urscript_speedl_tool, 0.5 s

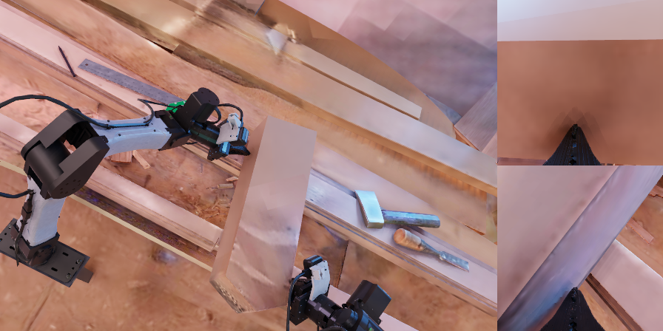R 278 764 62, -50 67 55, 87 34 36, 0. L 190 777 388, 93 34 -17, -19 3 -98, 0. Camera 932, 23 89 40, 97 -25 0

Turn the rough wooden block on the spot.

speedl(in_tool([-0.003, -0.048, 0.029, 0.01, -0.01, -0.28]), a=5) # right
rq_move(255) # right
speedl(in_tool([0.020, -0.012, 0.060, -0.09, -0.01, 0.01]), a=5) # left
rq_move(255) # left
